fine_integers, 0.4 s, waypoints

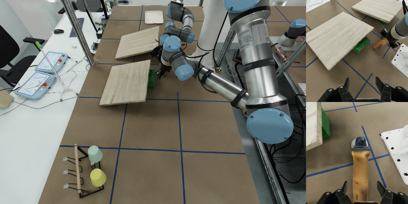R 296 70 87, -10 -33 -94, -96 27 0, 83. L 335 414 292, 8 -32 -94, -74 -65 16, 74. Camera 374 1121 1000, 3 -57 -82, -100 -3 -1
29586,7037,8744,17138,-22650,3046,8331,33477,41391,29229,26174,-11402,2940,7408

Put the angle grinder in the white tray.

29145,5649,4750,17112,-22820,3180,8321,33431,41604,29232,26269,-11320,2844,7453
